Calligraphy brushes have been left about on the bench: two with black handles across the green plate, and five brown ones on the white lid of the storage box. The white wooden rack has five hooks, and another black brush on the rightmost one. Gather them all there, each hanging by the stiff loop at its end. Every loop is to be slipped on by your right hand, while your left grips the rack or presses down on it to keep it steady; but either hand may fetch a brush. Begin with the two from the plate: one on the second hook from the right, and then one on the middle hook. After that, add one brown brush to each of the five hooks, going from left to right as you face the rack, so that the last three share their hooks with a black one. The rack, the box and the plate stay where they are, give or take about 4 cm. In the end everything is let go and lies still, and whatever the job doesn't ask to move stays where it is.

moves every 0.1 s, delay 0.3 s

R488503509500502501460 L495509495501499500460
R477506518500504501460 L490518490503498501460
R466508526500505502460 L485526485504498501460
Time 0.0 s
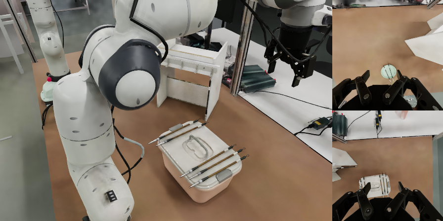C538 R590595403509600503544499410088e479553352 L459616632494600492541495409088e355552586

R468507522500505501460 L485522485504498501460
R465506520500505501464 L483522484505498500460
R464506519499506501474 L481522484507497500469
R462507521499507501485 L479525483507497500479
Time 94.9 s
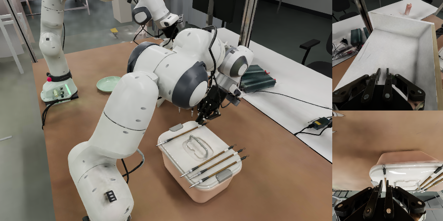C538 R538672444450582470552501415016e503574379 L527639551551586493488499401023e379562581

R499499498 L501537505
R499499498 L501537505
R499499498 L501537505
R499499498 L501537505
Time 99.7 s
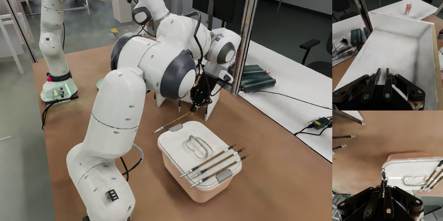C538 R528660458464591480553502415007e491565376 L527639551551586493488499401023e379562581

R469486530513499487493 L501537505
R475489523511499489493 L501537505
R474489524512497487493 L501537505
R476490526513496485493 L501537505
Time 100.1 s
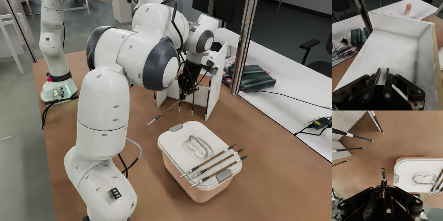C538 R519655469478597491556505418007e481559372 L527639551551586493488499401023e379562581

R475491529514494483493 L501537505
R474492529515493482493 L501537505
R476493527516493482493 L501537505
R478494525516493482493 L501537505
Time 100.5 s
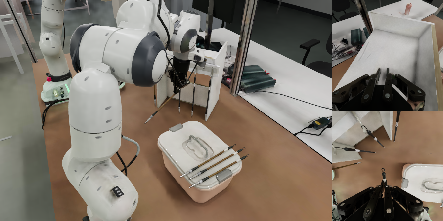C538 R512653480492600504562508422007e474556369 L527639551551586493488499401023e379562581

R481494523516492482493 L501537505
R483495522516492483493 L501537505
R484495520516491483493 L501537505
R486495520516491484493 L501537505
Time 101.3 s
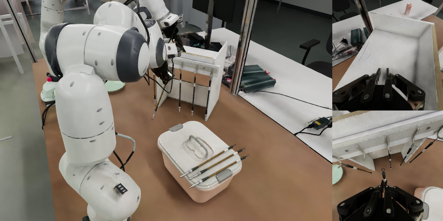C538 R501653500524588542581506442007e466554366 L527639551551586493488499401023e379562581

R495495514512494492493 L501537505
R499496514509496495493 L501537505
R501495515507498497493 L501537505
R503494517507498497493 L501537505
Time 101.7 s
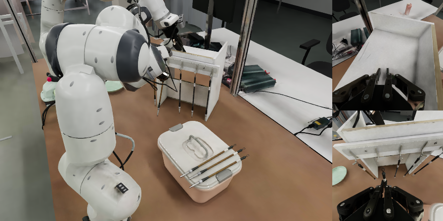C538 R498653504530577556587502451007e467554366 L527639551551586493488499401023e379562581

R504493519507499497493 L501537505
R505493521507499497493 L501537505
R505493521506499497493 L501537505
R505492521506499498493 L501537505
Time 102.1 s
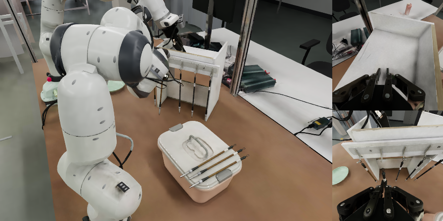C538 R498653506531572562589500455007e468554368 L527639551551586493488499401023e379562581

R504492519505500499493 L501537505
R504493516504500500493 L501537505
R504493513503501500493 L501537505
R504493511 L501537505
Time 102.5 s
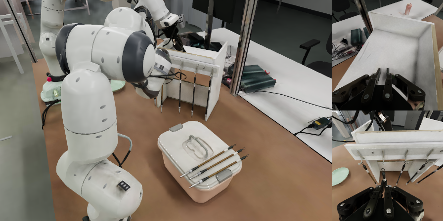C538 R498653509532569565590499457007e470555370 L527639551551586493488499401023e379562581

R503492510 L501537505
R504492510 L501537505
R503494508 L501537505
R503497506 L501537505
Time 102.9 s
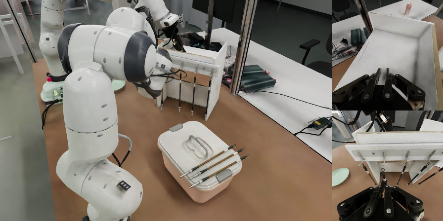C538 R498653510532568566590500457007e470556371 L527639551551586493488499401023e379562581

R502499503 L501537505
L501537505
L501537505
L501537505
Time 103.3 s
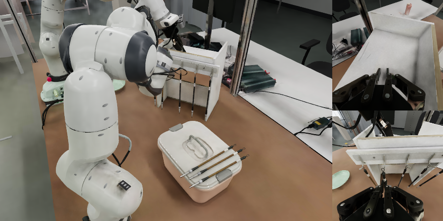C538 R499651512532567567590501457007e470556372 L527639551551586493488499401023e379562581

L501537505
R502504500 L501537505
R503508502 L501537505
R504510504 L501537505
R505511506 L501537505
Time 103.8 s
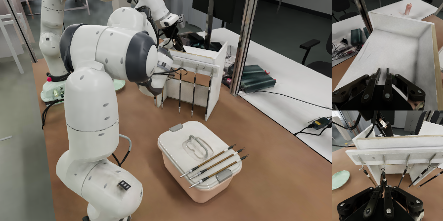C538 R499652512532567567590501457007e471556372 L527639551551586493488499401023e379562581

R505509508 L501537505
R504507508 L501537505
R504505509 L501537505
R503504508 L501537505
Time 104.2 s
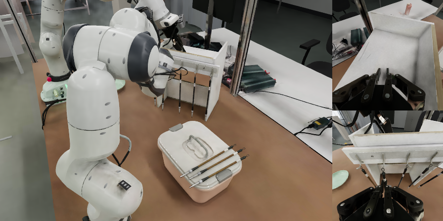C538 R500655513532567567590500457007e472557374 L527639551551586493488499401023e379562581

R504504508 L501537505
R504505507 L501537505
R504505507 L501537505
R504505508 L501537505
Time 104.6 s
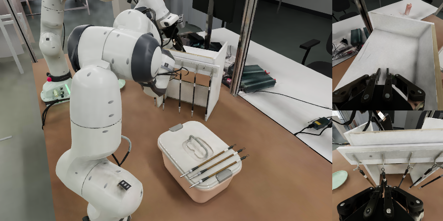C538 R501656515532567567590501457007e473559376 L527639551551586493488499401023e379562581

R504505509 L501537505
R505505509 L501537505
R504504507 L501537505
R503502505 L501537505
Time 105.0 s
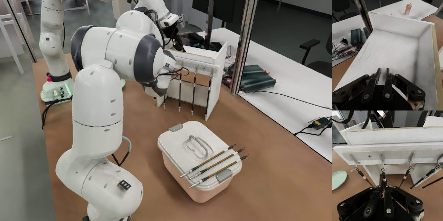C538 R502657517532567567590501457007e474560378 L527639551551586493488499401023e379562581

R502501503 L501537505
R501500501 L501537505
L501537505
L501537505
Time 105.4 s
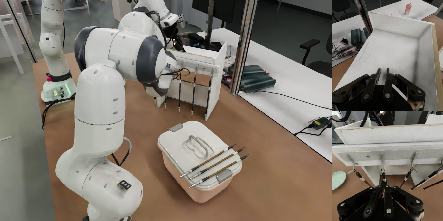C538 R502658518532567567590501457007e475561379 L527639551551586493488499401023e379562581

L501537505
L501537505
R501500500500500500514 L501537505
R501500500500500500509 L501537505
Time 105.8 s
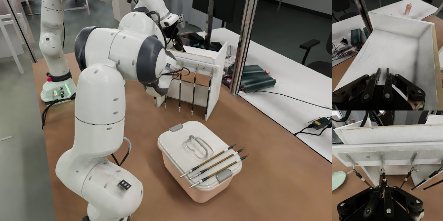C538 R502658519532567567590500457007e475561380 L527639551551586493488499401023e379562581

R501500500500500500509 L501537505
L501537505
L501537505
L501537505
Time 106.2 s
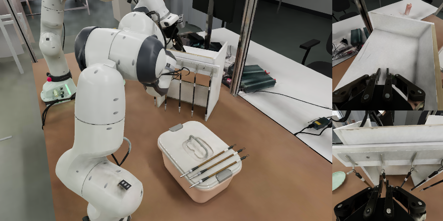C538 R503658519532567567590500456015e475561380 L527639551551586493488499401023e379562581

L501537505
L501537505
L501537505
L501537505
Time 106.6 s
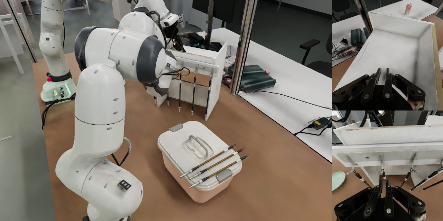C538 R503658519532567567590500456015e475561380 L527639551551586493488499401023e379562581

L501537505
R499501488498501501500 L501537505
R500501477495503502500 L501537505
R506504463490506503500 L501537505
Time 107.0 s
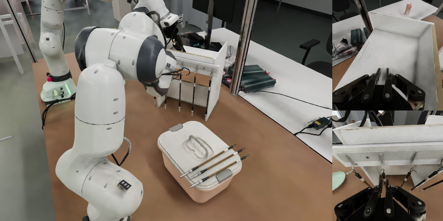C538 R503658519532567567590500456015e475561380 L527639551551586493488499401023e379562581

R513506451486508504500 L501537505
R515504448485508503500 L501537505
R518504444485509504500 L501537505
R521505443484509504500 L501537505
